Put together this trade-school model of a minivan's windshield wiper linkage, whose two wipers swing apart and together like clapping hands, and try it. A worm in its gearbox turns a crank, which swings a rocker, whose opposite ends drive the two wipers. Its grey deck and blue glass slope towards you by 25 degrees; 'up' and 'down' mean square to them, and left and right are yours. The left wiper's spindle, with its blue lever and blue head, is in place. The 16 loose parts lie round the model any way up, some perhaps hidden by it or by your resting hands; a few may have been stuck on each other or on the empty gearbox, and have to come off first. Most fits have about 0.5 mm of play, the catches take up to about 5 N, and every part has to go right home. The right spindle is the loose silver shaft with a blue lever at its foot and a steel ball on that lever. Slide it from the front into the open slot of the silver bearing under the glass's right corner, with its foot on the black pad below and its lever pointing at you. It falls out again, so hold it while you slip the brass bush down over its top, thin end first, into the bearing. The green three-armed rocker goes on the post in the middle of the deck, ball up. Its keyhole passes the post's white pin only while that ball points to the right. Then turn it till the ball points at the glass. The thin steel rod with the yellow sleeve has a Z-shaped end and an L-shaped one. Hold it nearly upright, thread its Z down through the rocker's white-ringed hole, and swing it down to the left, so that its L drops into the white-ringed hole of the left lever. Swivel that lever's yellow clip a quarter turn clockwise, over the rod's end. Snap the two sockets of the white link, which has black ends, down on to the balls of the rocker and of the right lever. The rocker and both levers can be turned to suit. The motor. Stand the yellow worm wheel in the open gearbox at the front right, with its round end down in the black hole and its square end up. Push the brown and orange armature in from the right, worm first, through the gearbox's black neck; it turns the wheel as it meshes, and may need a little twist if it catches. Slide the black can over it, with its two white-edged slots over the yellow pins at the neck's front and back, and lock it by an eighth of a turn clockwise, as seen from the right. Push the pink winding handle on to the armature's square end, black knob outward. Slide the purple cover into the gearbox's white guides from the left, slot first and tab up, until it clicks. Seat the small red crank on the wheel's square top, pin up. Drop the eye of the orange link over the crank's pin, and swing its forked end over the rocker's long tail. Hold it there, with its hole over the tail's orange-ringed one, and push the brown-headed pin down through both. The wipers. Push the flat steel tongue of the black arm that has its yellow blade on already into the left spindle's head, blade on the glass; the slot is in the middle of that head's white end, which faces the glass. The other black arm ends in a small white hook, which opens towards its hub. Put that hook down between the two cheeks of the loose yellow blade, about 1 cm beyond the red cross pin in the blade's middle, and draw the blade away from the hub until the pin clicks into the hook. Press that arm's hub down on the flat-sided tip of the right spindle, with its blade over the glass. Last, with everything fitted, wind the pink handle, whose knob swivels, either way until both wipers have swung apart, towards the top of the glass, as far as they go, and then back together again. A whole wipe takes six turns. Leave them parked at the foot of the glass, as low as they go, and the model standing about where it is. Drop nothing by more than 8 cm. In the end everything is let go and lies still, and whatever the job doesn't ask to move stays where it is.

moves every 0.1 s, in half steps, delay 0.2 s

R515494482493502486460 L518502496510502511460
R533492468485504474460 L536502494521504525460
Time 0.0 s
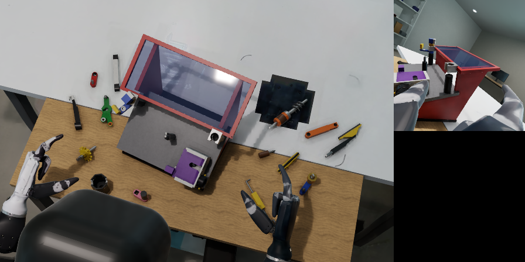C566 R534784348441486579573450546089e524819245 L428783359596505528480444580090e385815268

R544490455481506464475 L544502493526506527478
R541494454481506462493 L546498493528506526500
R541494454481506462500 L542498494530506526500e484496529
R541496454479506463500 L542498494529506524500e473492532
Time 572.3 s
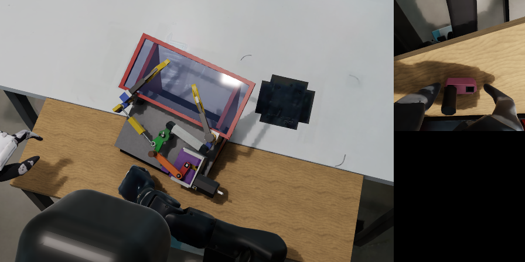C566 R465826354516596522416502555056e534790309 L413775363564569535518443580035e354794279

R502502499500500500460
R500502500500500500460
R501500502500500500465
R500500500498500501465
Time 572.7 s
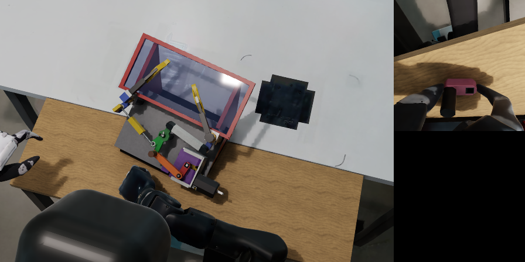C566 R465827354516596522416502555040e534790309 L413775363564569535518443580035e354794279

R501500502500500500465e496506495
Re496506495
hold
hold
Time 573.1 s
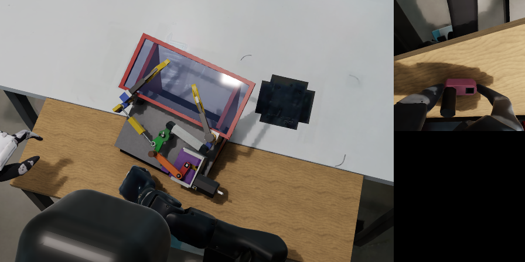C566 R465827354516596522416502554040e534791309 L413775363564569535518443580035e354794279

hold
R500494500
R500488500
R500480500
R498476501
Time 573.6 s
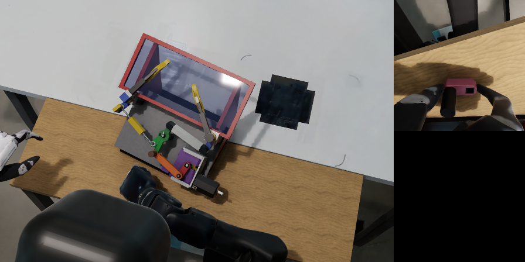C566 R465827354516596522416502555040e534791308 L413775363564569535518443580035e354794279

R497470503
R498468501
R496476501
R497488503
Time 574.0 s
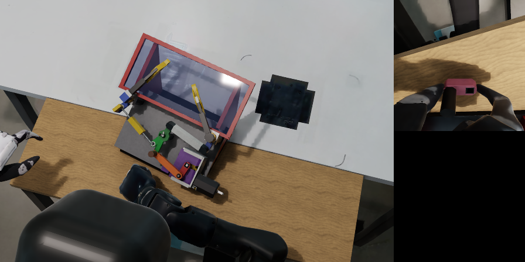C566 R466823354517596521416503555040e534790309 L413775363564569535518443580035e354794279

R499494503
R498496501
R498496501
R498496501
R498496501
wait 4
R506488485498504507490
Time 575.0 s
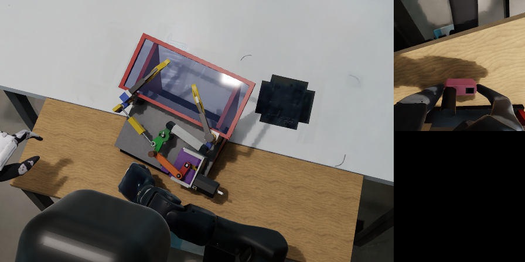C566 R465821354517596522416502554040e535789310 L413775363564569535518443580035e354794279

R512478473499506515490
R516482467498512524490
R524496466495518529490
R529502462495520534490
R535502459495520534490e527568406
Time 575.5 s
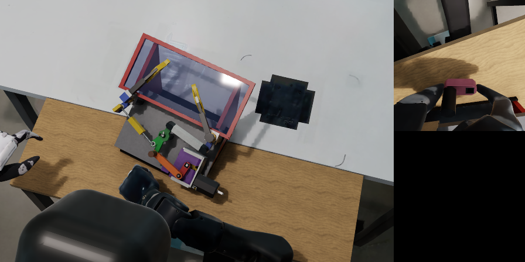C566 R465816350505598521419491558040e538792306 L413775363564569535518443580035e354794279

R540504461495520534490e521570395
R537512454491518535490
R540514455490518533490
R547508465492522532490e509548391
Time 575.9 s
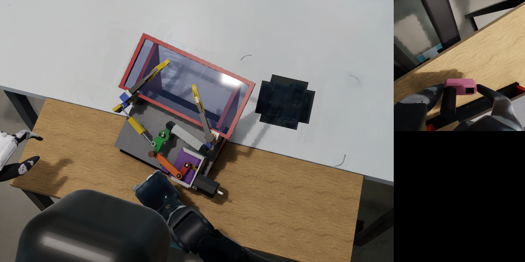C566 R471812345483596522432473568040e542802292 L413775363564569535518443580035e354794279

R550508468492522532490e500548388
R541514459488518534490
R541514461488516534490
R552508472492520532490e496524400
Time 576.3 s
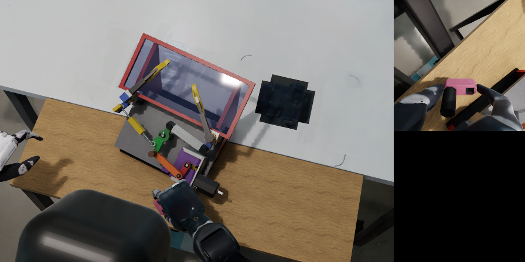C566 R479809340463590523450460577040e545810274 L413775363564569535518443580035e354794279

R555510475491520530490e489522405
R545512470488518534490
R547510476490518533490
R556508485491520530490
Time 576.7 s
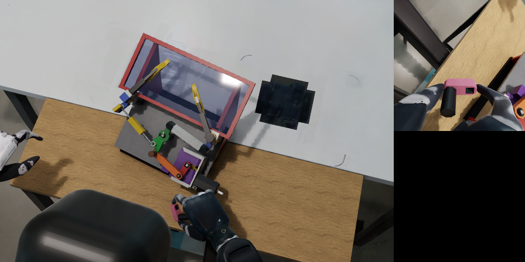C566 R489808337445579526472453583040e545813258 L413775363564569535518443580035e354794279

R555512488489520531490
R556512489489520531490e484504442
R555512494491518530490e483504449
R549512496492518532490
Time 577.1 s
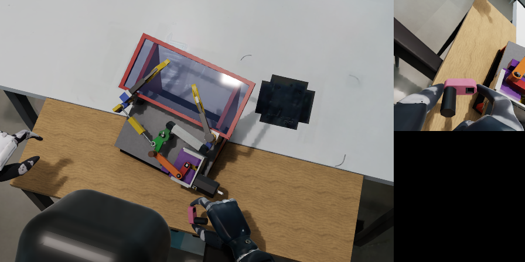C566 R500806335431565531494452588040e545814246 L413775363564569535518443580035e354794279

R547512501492518532490
R551512506493520534490
R546514512493520534490
R536516513494518532490
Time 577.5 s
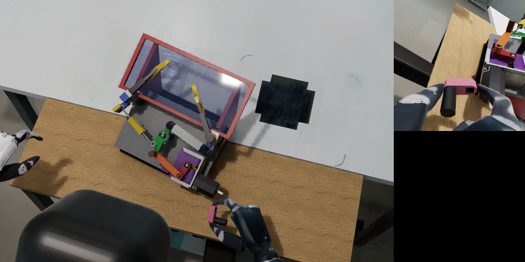C566 R511806336422550539517457589040e542815239 L413775363564569535518443580035e354794279

R520512508496510520490
R512512511498510518490
R513510514498512520490
R513510514498512520490
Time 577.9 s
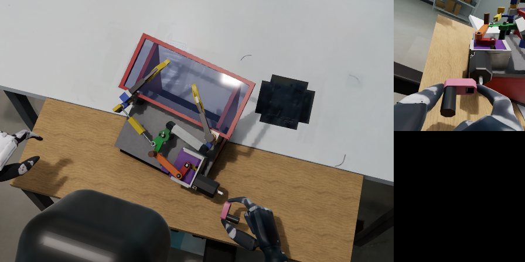C566 R517808338419536545533464587040e538816237 L413775363564569535518443580036e354794279

R505506509498508513490
R499506509500504506490
R493506511499502504490
R492506513
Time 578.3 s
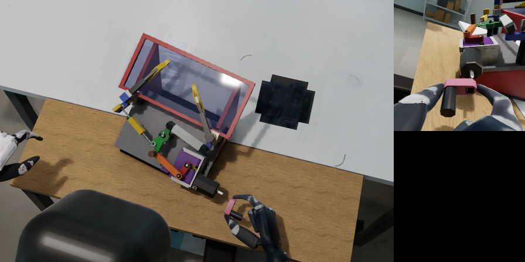C566 R519809341418528550542469585040e535817238 L413775363564569535518443580036e354794279

R492502513501502502490
R492502513
R496502508
R499502503
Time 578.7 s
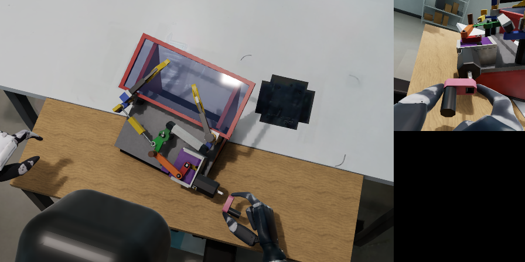C566 R518810343418526551543470585040e533817240 L413775363564569535518443580036e354794279

hold
hold
R499504504
R498506507
R496506508501502497490
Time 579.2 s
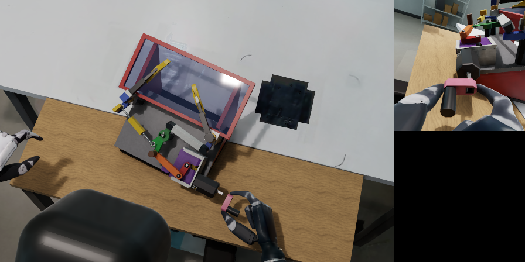C566 R518810343418526551544470585040e533817240 L413775363564569535518443580036e354794279

R498506507
R495504504
R493502504
R493500504
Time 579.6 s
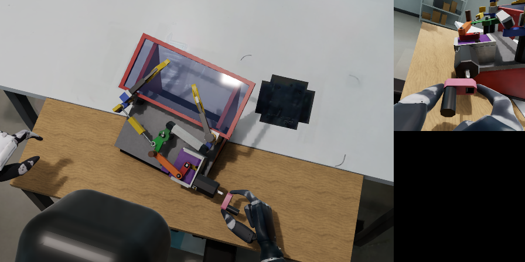C566 R518811344419527552544469584040e532818241 L413775363564569535518443580036e354794279

R497500503
hold
hold
hold
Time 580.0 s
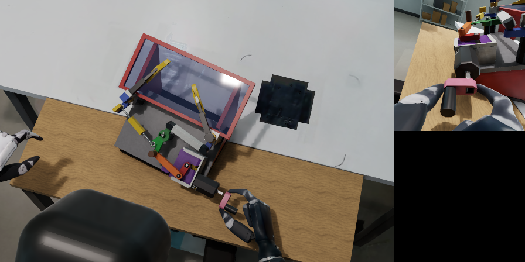C566 R517811345419526552544469584040e532818241 L413775363564569535518443580036e354794279

R498498501
R497496499499498498490
R496496499
R494498502
R492500503
R494502502
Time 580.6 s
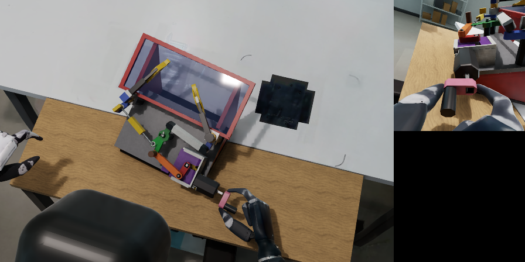C566 R516810345419527552544468584040e532818242 L413775363564569535518443580036e354794279

R492500503
R492500503
R491500503
R492500503
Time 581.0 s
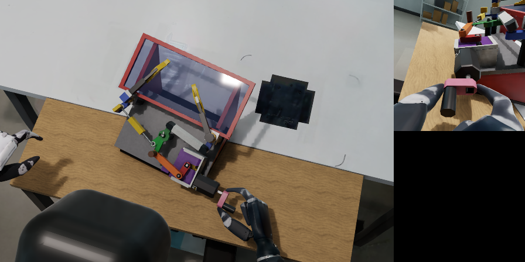C566 R515811346419527552543469584040e531818242 L413775363564569535518443580036e354794279

R491498505
R489500506
R489498506
R489498504
